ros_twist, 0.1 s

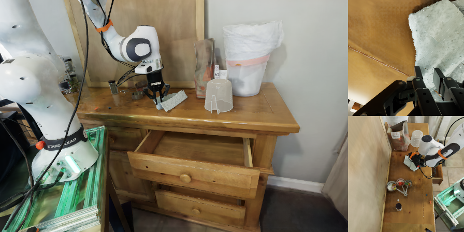R 374 200 22, 3 0 -100, 99 -11 3, 21. Camera 234 -586 355, 23 85 -47, 95 -31 -10

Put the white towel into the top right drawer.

twist: {linear: {x: -0.003, y: 0.003, z: -0.006}, angular: {x: 0.01, y: 0.05, z: -0.03}}
gripper: {position: 0.000}
